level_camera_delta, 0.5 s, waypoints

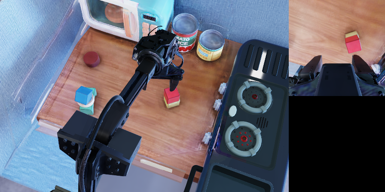R 31 735 388, -5 100 -6, 100 5 -3, 52. Camera 846, 0 90 44, 100 0 0

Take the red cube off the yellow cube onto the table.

R527518503505481497500
